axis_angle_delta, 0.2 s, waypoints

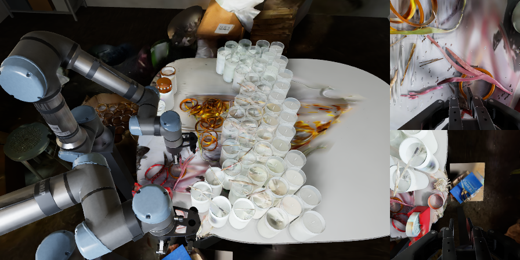R 362 -283 262, 0 0 -100, -20 -98 0, 28. L 402 83 49, 0 -1 -100, 0 -100 1, 20. Camera 428 -445 1040, 7 57 -82, 99 -12 0

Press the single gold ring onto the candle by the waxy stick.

right position: 0.0 0.0 0.0; rotation: -0.48 0.47 -0.74 0.1; gripper: 2.8
left position: 0.2 0.0 -1.8; rotation: 0.00 0.00 -1.00 3.2; gripper: 1.9
